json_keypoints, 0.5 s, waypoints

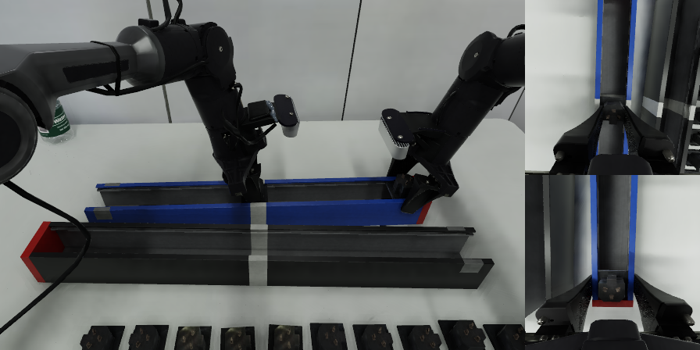R 426 -231 47, -2 28 -96, 100 5 -1, 62. L 417 8 68, 1 -26 -96, -100 -4 0, 32. Camera 8 -5 435, 76 -1 -65, -1 -100 0
{"right": {"points": [428.4, -265.4, 161.5, 384.8, -233.2, 46.9, 466.4, -229.2, 46.1]}, "left": {"points": [415.3, 39.5, 183.5, 391.0, 7.1, 67.7, 442.7, 9.0, 67.8]}}

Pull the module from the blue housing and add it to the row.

{"right": {"points": [428.5, -266.2, 161.4, 390.3, -233.5, 46.9, 460.7, -229.9, 46.2]}, "left": {"points": [406.5, 248.8, 185.2, 388.1, 215.8, 69.4, 429.1, 217.4, 69.7]}}
